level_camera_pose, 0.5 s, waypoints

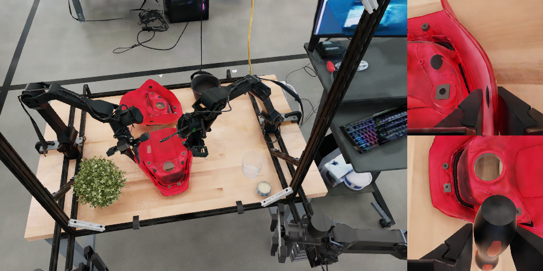R -56 940 694, -39 92 1, -21 -10 97, 23. L -274 1064 712, 40 76 -52, -92 31 -24, 6. Camera 1172, 0 79 62, 100 0 0
R486735423461592501479490597023 L432766428540576448408531476006

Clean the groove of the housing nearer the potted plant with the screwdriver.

R485734423460592501476489597000 L432766428540576448408531476000
